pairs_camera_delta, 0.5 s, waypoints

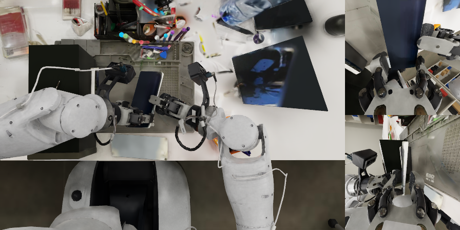R -45 -39 720, -82 -35 45, 42 15 89, 34. L -92 0 727, 45 1 89, 87 21 -44, 70. Camera 861, 1 -4 -100

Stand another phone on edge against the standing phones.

R: position x=-3 y=-3 z=+3 rotation rx=+0.0 ry=-0.2 rz=+0.1 grip=-34 | L: position x=-1 y=-1 z=+1 rotation rx=-0.1 ry=+0.0 rz=-0.2 grip=-14
